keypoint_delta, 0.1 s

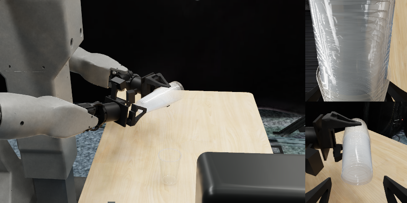R -54 591 1133, 68 21 70, 72 -1 -70, 71. L 49 599 1239, 77 2 -64, -1 100 1, 69. Camera 760, 0 45 89, 100 0 0

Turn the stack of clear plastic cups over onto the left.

R514498512497495503504496497 L500496499500489500499510500
